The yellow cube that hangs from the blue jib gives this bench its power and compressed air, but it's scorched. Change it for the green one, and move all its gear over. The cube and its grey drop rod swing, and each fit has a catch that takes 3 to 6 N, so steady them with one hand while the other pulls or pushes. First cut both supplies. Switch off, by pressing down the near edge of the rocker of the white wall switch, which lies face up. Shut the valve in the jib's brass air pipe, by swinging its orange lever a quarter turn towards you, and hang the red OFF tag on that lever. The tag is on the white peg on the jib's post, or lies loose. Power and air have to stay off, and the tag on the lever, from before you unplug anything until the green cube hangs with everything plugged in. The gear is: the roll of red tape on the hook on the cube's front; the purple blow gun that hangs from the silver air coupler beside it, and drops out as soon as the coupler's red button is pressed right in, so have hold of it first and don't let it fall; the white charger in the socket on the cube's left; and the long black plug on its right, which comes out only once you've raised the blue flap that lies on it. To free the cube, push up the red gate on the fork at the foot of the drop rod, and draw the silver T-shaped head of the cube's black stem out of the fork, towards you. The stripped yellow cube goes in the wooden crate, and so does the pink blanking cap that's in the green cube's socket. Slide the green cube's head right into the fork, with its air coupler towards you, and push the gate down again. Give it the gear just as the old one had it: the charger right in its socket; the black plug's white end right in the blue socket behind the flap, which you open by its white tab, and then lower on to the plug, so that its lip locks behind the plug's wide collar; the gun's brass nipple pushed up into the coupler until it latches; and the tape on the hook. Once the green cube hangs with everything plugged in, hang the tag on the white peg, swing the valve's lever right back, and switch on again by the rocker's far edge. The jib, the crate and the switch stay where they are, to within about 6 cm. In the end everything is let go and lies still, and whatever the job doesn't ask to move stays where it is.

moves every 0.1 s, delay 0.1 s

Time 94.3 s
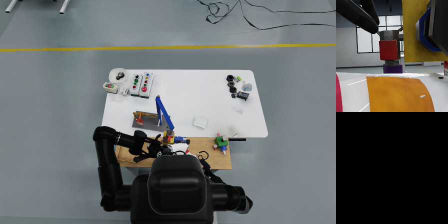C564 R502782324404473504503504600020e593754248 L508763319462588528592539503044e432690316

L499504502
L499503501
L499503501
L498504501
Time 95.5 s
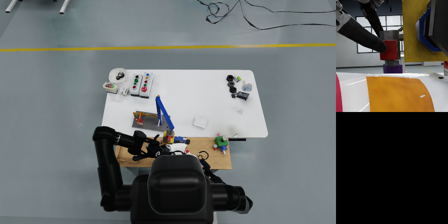C564 R502782324404473504503504600020e593754248 L506767320462588528592539503044e432690316

L500501501500500499468
L500501500499500500488e502495499
Le502495499
hold
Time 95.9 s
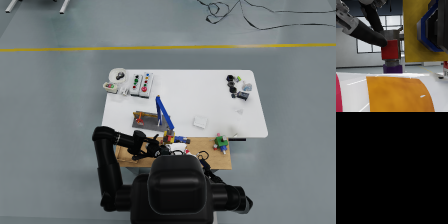C564 R502782324404473504503504600020e593754248 L506767321463589527592538503024e431689316

hold
L500500499500500500506
hold
hold
hold
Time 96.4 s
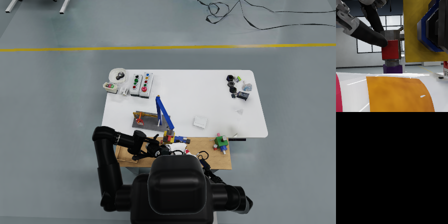C564 R502782324404473504503504600020e592754248 L506767321463589528592538503024e432689316

R500503500
R500506500
R500508500
R499508500
R499508500
